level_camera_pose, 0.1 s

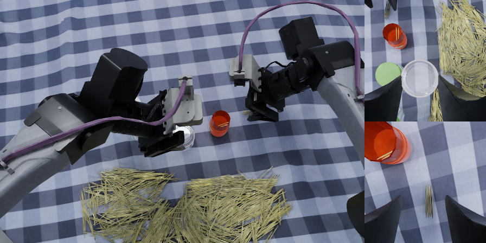R 158 703 296, -64 77 1, 8 6 99, 59. L -8 593 190, 80 60 4, 7 -2 -100, 46. Camera 757, -1 94 34, 100 1 0
R539676324436577501508506599059 L498648298580560504507498400046

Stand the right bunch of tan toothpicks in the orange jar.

R539676326439579503507501600058 L498649297580560504507498400040
